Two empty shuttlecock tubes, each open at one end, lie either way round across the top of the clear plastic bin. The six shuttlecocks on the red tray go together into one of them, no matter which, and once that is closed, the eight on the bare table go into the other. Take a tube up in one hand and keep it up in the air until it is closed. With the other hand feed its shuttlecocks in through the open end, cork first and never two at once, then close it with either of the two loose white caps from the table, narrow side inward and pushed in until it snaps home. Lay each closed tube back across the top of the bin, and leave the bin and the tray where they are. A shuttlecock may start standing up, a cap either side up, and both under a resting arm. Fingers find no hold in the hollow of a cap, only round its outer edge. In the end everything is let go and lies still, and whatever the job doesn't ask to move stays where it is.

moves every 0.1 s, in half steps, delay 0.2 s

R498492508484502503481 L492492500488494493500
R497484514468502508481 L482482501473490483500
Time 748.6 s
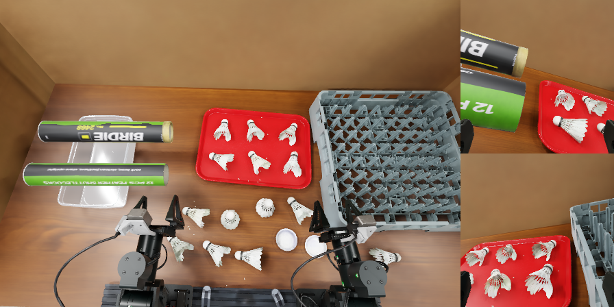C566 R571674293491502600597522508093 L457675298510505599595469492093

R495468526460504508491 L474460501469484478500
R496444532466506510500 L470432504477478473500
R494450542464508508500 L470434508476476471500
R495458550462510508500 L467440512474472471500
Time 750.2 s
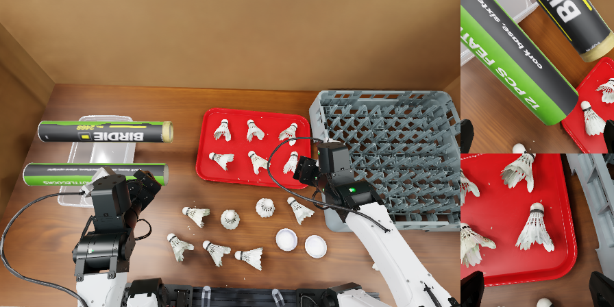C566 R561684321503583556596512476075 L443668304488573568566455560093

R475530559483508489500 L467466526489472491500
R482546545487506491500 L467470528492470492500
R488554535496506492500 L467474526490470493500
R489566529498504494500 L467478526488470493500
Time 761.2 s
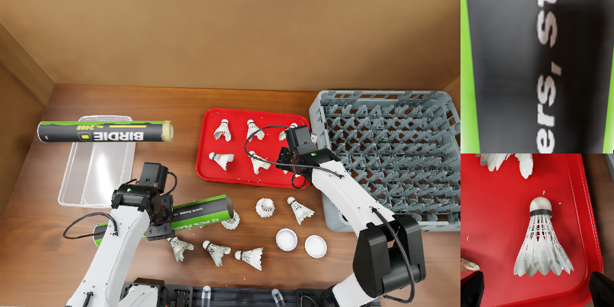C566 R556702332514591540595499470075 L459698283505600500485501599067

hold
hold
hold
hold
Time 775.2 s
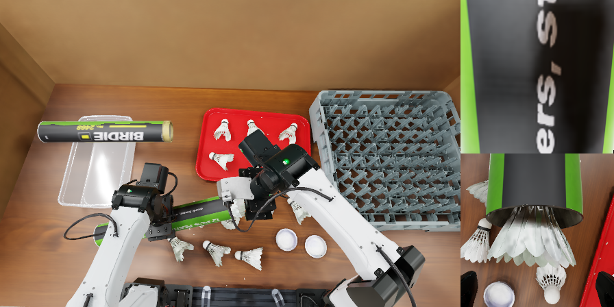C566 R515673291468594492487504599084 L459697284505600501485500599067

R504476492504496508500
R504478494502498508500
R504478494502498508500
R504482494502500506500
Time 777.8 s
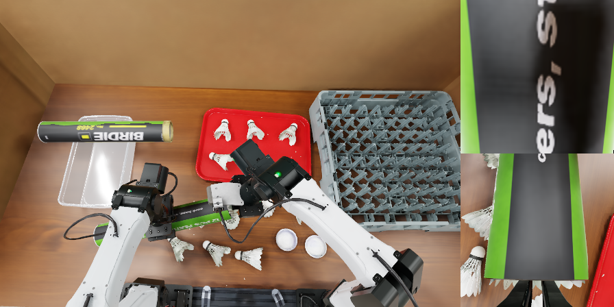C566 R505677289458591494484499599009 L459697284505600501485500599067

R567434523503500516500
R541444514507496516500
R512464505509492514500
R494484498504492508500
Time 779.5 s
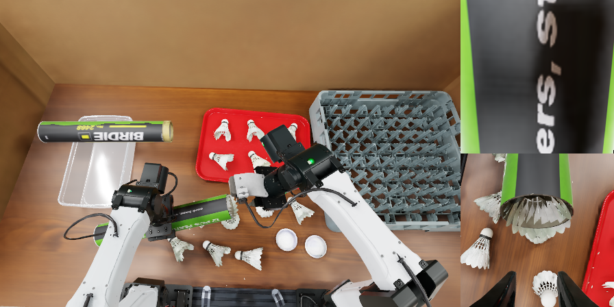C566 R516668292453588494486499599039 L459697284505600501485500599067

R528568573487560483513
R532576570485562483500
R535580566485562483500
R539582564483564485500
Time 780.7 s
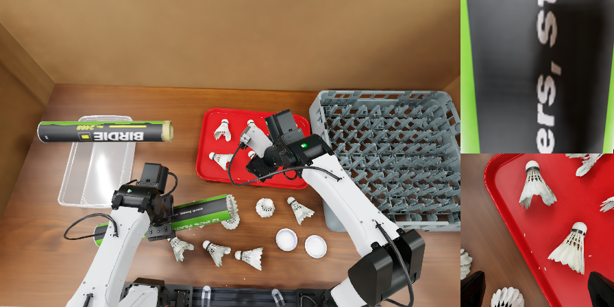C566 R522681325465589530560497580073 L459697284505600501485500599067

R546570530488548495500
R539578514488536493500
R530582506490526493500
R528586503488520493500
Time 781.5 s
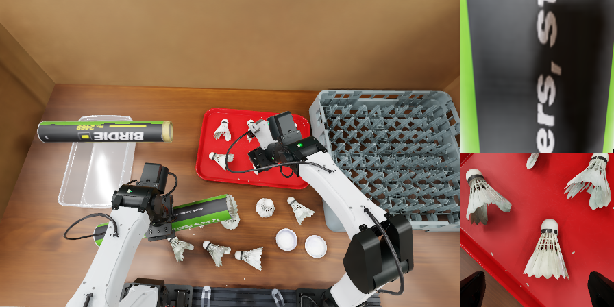C566 R527691334473588539581500558073 L459697284505600501485500599067

R526568497489512491500
R526568497489512491500
R526564495490512493500
R526560493490512493500
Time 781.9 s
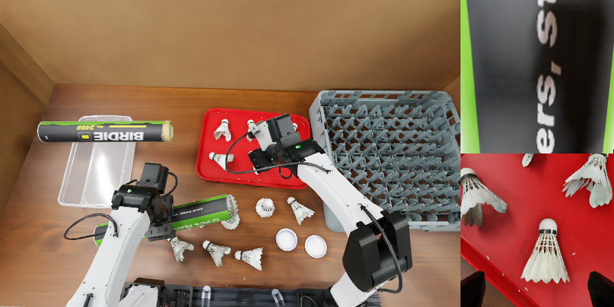C566 R527694335473588539582500557073 L459697284505600501485500599067

R526554493490510493500
R524550493490510493500
R524550493490510493500
R522550493490510493500
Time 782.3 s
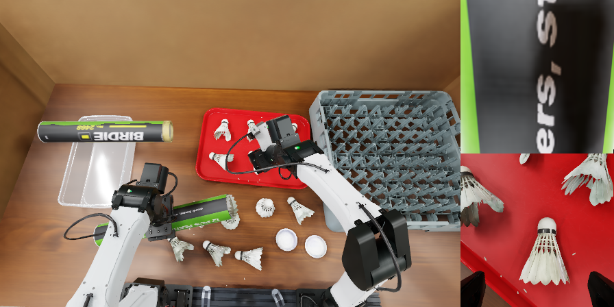C566 R528695335474588539583500556073 L459697284505600501485500599067

R520542495492508492500
R512524497496504494500
R506506500
hold
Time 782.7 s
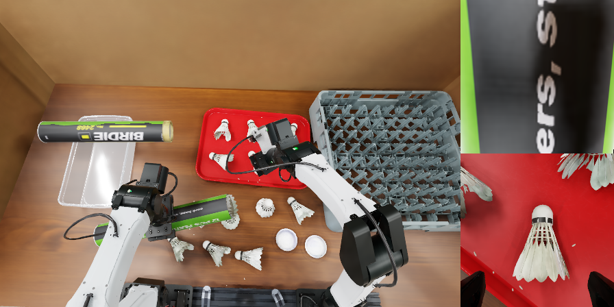C566 R530701334478591536585500553073 L459697284505600501485500599067

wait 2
R500528500
R500552500500502500500
R504566496
R504550492
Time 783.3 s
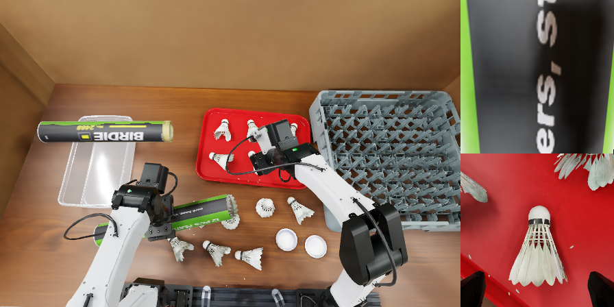C566 R530703335478590538585499552073 L459697284505600501485500599067

R504538496
R500530500
R502532500
R504534494498502500500
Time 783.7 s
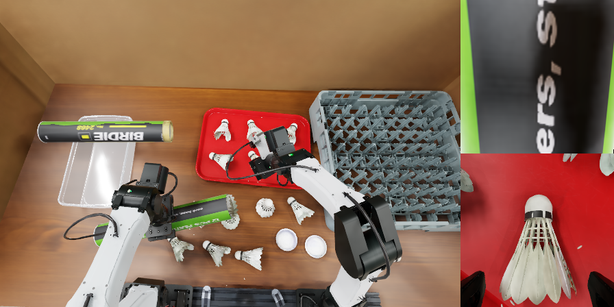C566 R531711334479590537586499552073 L459697284505600501485500599067

R502526496
R502522498
R500522498
R502522498
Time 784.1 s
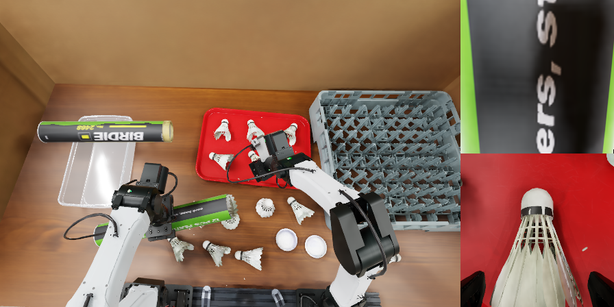C566 R531716334479590538586499551073 L459697284505600501485500599067

R502522498
R500516498
R500510498
R500504498
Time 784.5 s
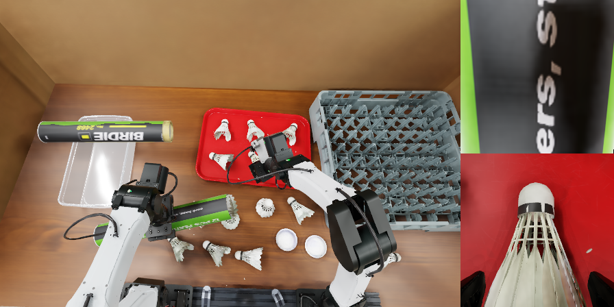C566 R531719334479590538586499551073 L459697284505600501485500599067

hold
hold
R500502500498500500464
R500502500498500500464
R500500500500500500483
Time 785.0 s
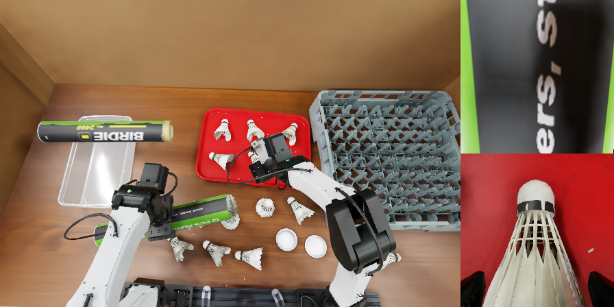C566 R531719334479590537586499551064 L459697284505600501485500599067

hold
hold
hold
R495460510504500502506
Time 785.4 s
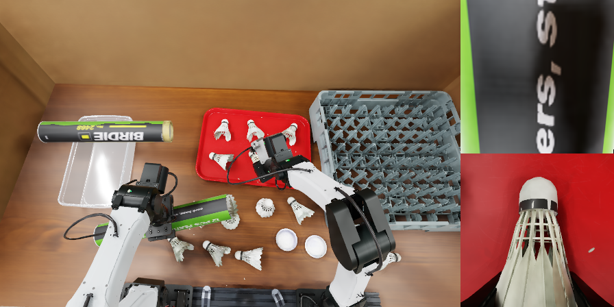C566 R531720334479590537586499551042 L459697284505600501485500599067

R491422520510500503500
R490400503504490500500
R487382487500482498500
R477372487506472500500
R468376494512462503500
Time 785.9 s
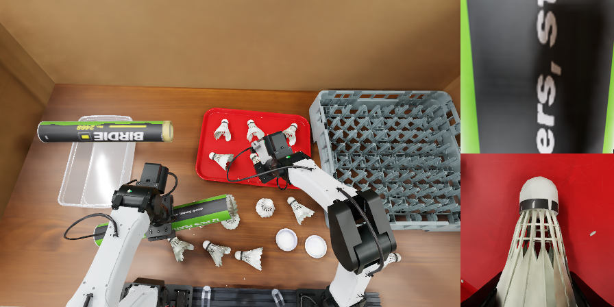C566 R533716329483595527586501552041 L459697284505600501485500599067

R468406502514468505500
R470430508514476507500
R472446509514484507500
R474450507512488507500
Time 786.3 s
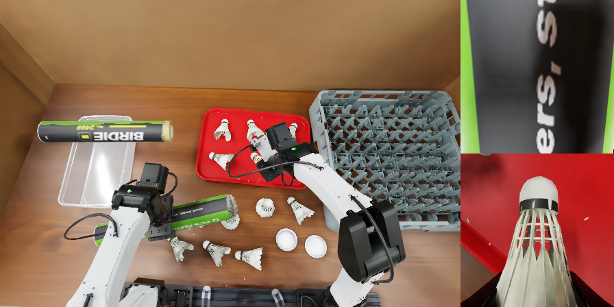C566 R533706328482595525580500560041 L459697284505600501485500599067

R474450509512490507500
R474450509512490507500
R478454507512492507500
R484468505508494506500
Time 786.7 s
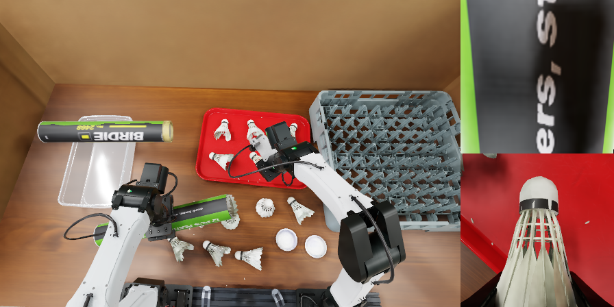C566 R532705328480595526578500562041 L459697284505600501485500599067

R492486502
hold
R500504498
R500504500
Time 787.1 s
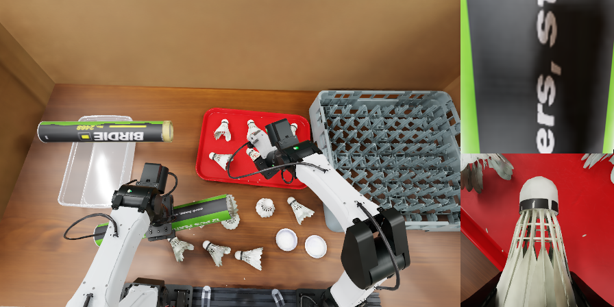C566 R530699329476593529576499565041 L459697284505600501485500599067

R502504500
R502504500
R502504500
R500504498
R500504498
R502504500
R502504500
R501490484498486494500
R502476468495472490500
R502460460497458490500
R498442464504452494500
R496434464508448496500
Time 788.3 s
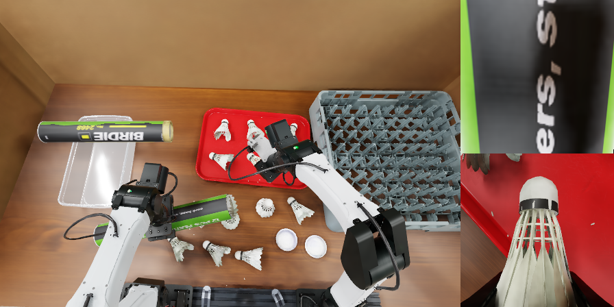C566 R531700324479595522571500570041 L459697284505600501485500599067

R496436460508446498500
R498440456504446498500
R500444452504446498500
R500442454504444498500
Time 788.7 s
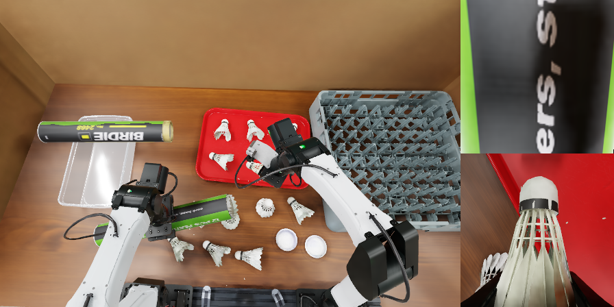C566 R532691317478596515552499585041 L459697284505600501485500599067

R499442450504444500500
R501440450504444502500
R503442448504444504500
R503442446504444504500
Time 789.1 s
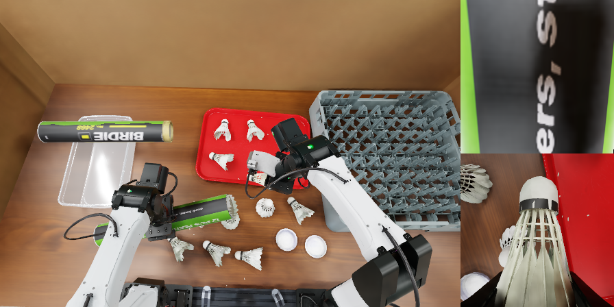C566 R534682306477597505524500597041 L459697284505600501485500599067

R503444444504444506500
R477458447504450506500
R451474450504456506500
R426496462502472506500
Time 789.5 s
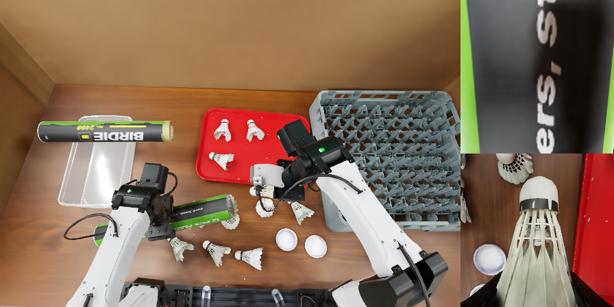C566 R535674297476597499498501600041 L459697284505600501485500599067

R421510474500486504500
R425518486
R448520493496504500500
R458526498494508498500
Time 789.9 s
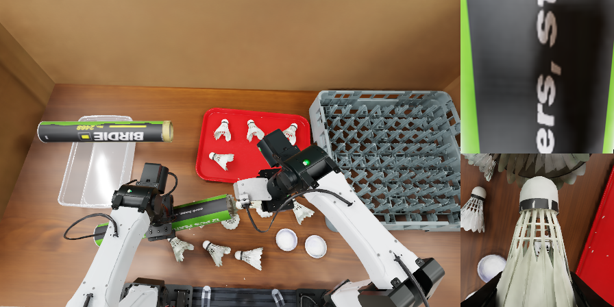C566 R522673291473596498482497598041 L459697284505600501485500599067

R462526500494508496500
R460524500494508496500
R466524502496508496500
R472520505498508496500
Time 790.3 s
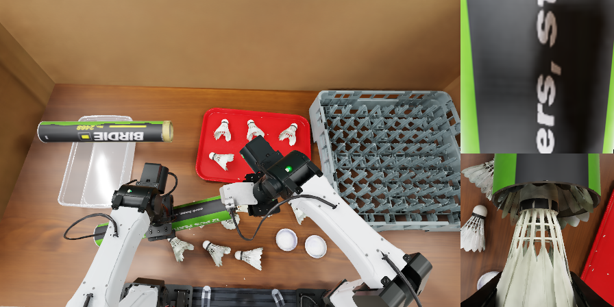C566 R515676290473596496482499598041 L459697284505600501485500599067

R478518505498508496500
R480520507498506496500
R480520507498506496500
R480520507498506496500
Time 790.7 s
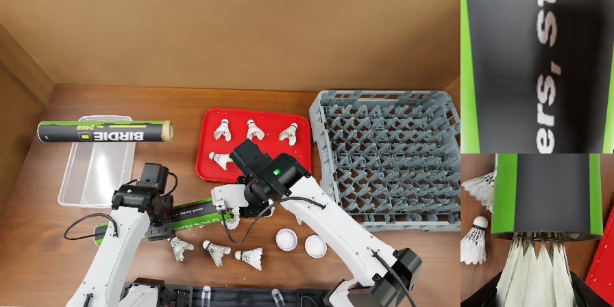C566 R512676289473596496483499598041 L459697284505600501485500599067

R482518507498506496500
R488516507498506496500
R492516508498504496500
R495516510
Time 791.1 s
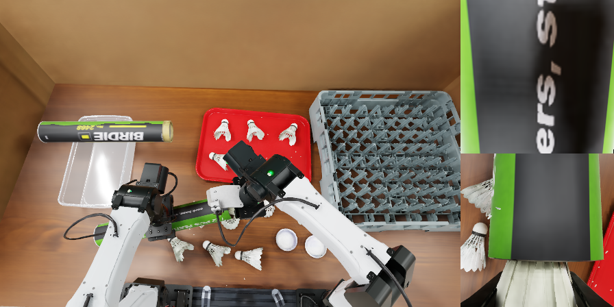C566 R509677289473596496483499599041 L459697284505600501485500599067

R497516510
R496514508
R496514508
R498512506
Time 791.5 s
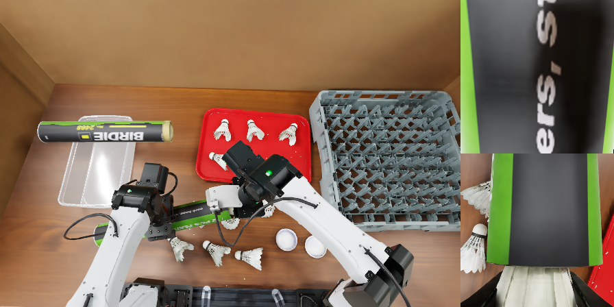C566 R509678289473596496483500599041 L459697284505600501485500599067

R500508504
hold
hold
hold
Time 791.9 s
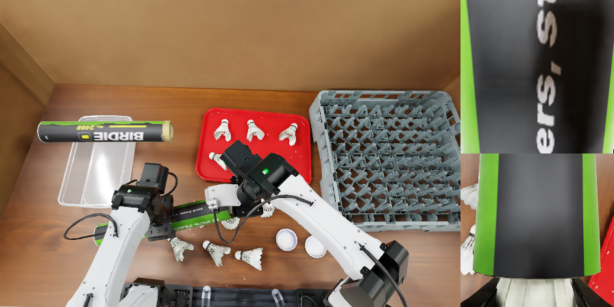C566 R508679290475597496485500599041 L459697284505600501485500599067

R500500500500500500540
R500500500500500500540
R500500500500500500523
hold
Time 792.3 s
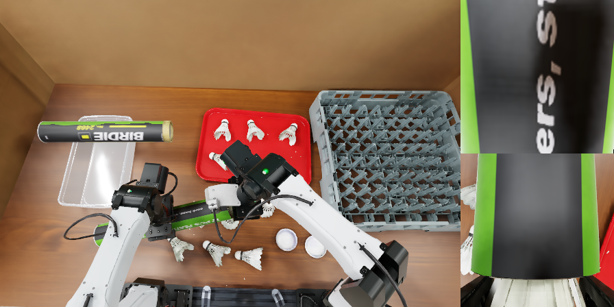C566 R508679290475597496485500599071 L459697284505600501485500599067

R512474503498500506500
R524448505499500512500
R540432506497500518500
R556426507497500524500
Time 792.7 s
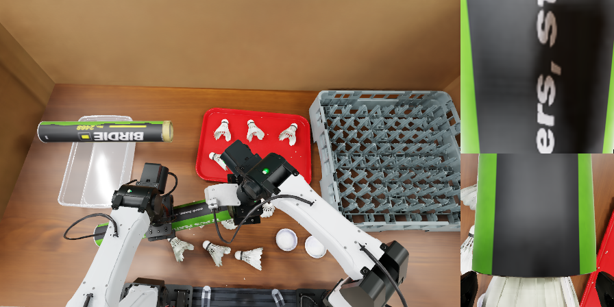C566 R509678290474597496485500599084 L459697284505600501485500599067

R540436502501496522500
R518450495505494518500
R503468490505492512500
R503478488502494508500
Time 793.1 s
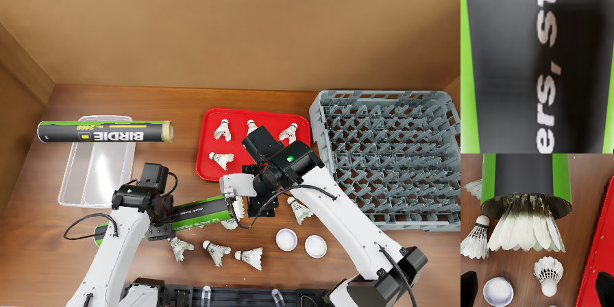C566 R516671292468595494488502599084 L459697284505600501485500599067

R505480490502496508500
R505480490502496508500
R508482492500498506500
R508490494
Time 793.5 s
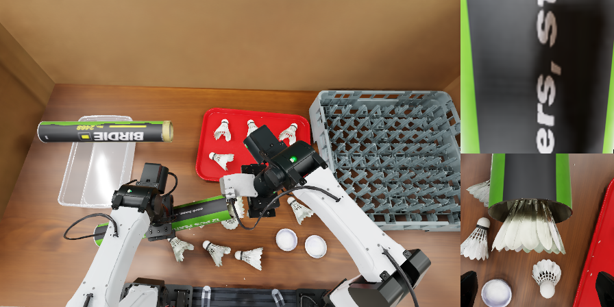C566 R515670292466594494486501599084 L459697284505600501485500599067

R504500498
hold
hold
R504516500500500502460
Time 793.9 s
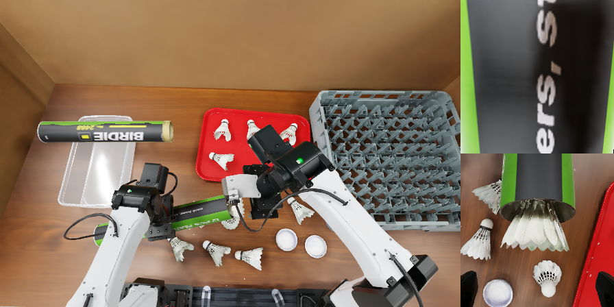C566 R516668291464593494485500599084 L459697284505600501485500599067

R506532502500500504460
R504544498498500504460
R500548494496500502465
R479544489496500502477
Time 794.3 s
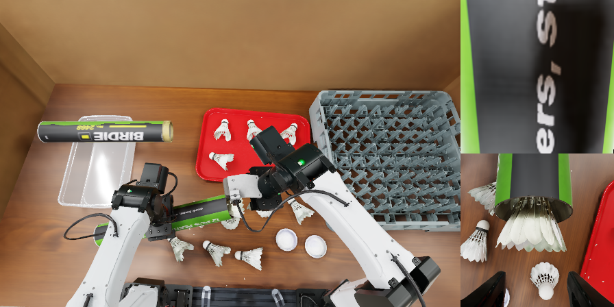C566 R516670292462592495485499599039 L459697284505600501485500599067

R459540486496500500494
R439536481
R421540474494502496500
R443544481490504495500
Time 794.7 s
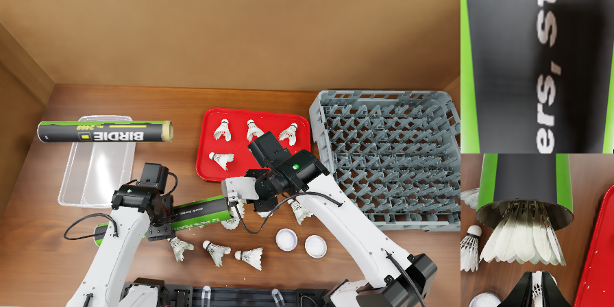C566 R511674292458591497484496599009 L459697284505600501485500599067

R472542491489506491500
R490532499491506490500
R514502503494504496500
R538476506494504498500
